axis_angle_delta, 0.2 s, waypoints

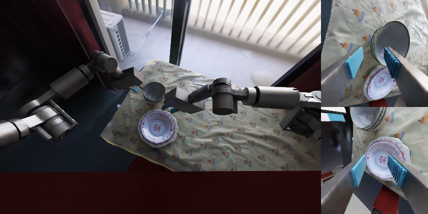R 360 -44 173, 16 48 -86, -10 -86 -50, 40. L 509 109 128, 17 -40 -90, 0 -91 41, 39. Base. Head 0 62. Camera 61 0 767, 47 -1 -89, 0 -100 1

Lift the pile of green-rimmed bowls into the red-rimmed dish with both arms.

right position: 8.1 0.4 -2.1; rotation: -0.25 -0.97 0.02 3.7; gripper: 4.0
left position: 0.0 0.0 0.0; rotation: 0.71 -0.51 -0.48 0.2; gripper: 4.0
head: 0.0 -0.2
